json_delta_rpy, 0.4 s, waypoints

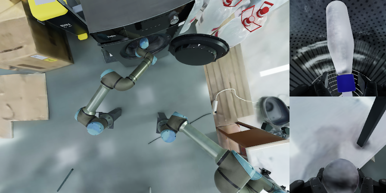R -292 -1153 523, -16 -47 -87, -95 32 0, 61. L 1005 42 374, 84 28 -46, -32 95 0, 60. Camera 367 -127 1426, -8 5 -100, 8 -100 -5

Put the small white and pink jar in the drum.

{"right": {"position": {"x": 8.0, "y": 12.0, "z": 36.9}, "rotation": {"roll": -0.1, "pitch": 0.0, "yaw": 0.6}, "grip": 0.24}, "left": {"position": {"x": -33.0, "y": -11.6, "z": 17.5}, "rotation": {"roll": 0.5, "pitch": -0.6, "yaw": -0.4}}}
